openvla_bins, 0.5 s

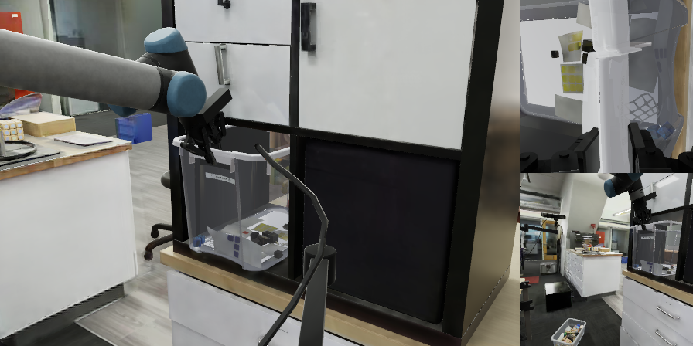R -106 -43 1190, 28 74 61, -54 64 -54, 16. Camera 570, 0 -96 -28

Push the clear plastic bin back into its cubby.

128 128 128 128 128 128 16
